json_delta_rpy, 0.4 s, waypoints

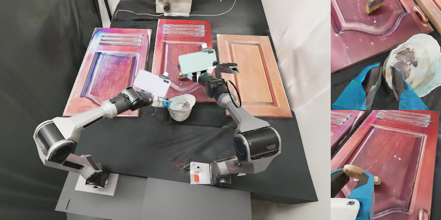R 464 -149 163, 82 17 -55, 21 -98 1, 25. L 322 -49 101, 46 -45 -76, -51 -84 19, 8. Camera -160 -35 883, 48 0 -88, -1 -100 -1

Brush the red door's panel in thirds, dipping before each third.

{"right": {"position": {"x": -26.2, "y": 0.9, "z": -8.7}, "rotation": {"roll": -0.2, "pitch": 1.6, "yaw": -0.3}, "grip": 0.00}, "left": {"position": {"x": -0.1, "y": -0.2, "z": -0.1}, "rotation": {"roll": 0.0, "pitch": 0.0, "yaw": -0.1}, "grip": 0.04}}
